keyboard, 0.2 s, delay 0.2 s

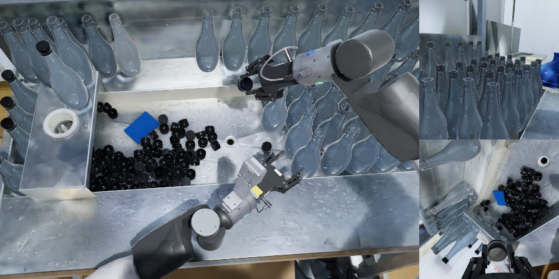R 83 628 442, -61 73 30, 32 58 -75, 28. L 191 813 339, 76 15 64, 65 -7 -76, 55. Camera 983, 0 90 45, 100 0 0

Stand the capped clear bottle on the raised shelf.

R> x28 L> d20 f4 w18
